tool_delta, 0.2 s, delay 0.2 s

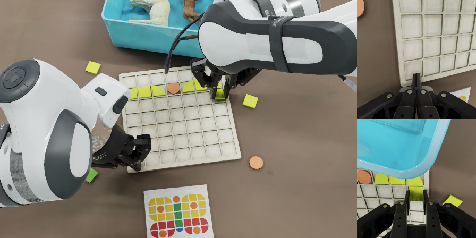R 82 839 491, -8 99 -14, 99 10 10, 23. L -78 841 339, 36 93 5, 93 -37 9, 0. Camera 860, 0 89 46, 100 0 0

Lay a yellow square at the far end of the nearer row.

R500500500500500500513 L493498509499499499501
